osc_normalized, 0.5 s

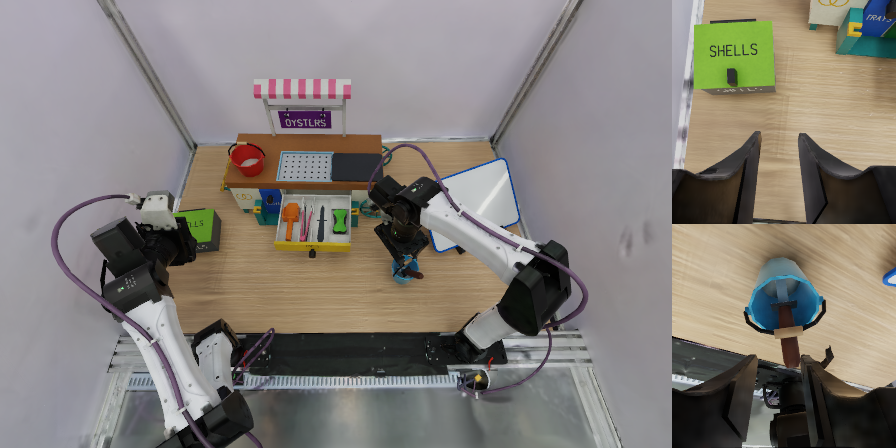R 207 -154 142, 10 -4 -99, 47 -88 8, 39. L 212 374 239, 83 6 -56, 6 -100 -1, 30. Camera -116 13 863, 51 2 -86, -1 -100 -2

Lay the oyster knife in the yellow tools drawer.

[-0.059, -0.078, -0.009, -0.034, 0.108, 0.101, 0.08, 0.000, 0.000, 0.000, 0.000, 0.000, 0.000, 0.32]
